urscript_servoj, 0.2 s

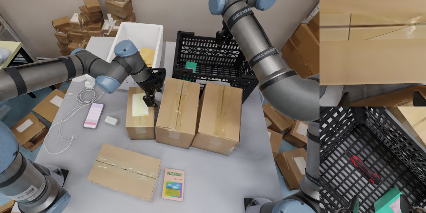R joints -63 -132 -37 -108 92 -199, 710 -260 300, -11 -3 -99, -72 69 6, 61. L joints -116 -102 -104 -55 70 66, 420 28 191, -2 -38 -92, -100 6 0, 88. Camera -42 -47 902, 51 7 -86, 14 -99 0
servoj([-1.0995, -2.3001, -0.6403, -1.8873, 1.5974, -3.4811]) # right
rq_move(78) # right
servoj([-2.0292, -1.7804, -1.8200, -0.9545, 1.2157, 1.1453]) # left
rq_move(0) # left

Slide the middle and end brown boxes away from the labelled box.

servoj([-2.0466, -1.8110, -1.8245, -0.9157, 1.2200, 1.1258]) # left
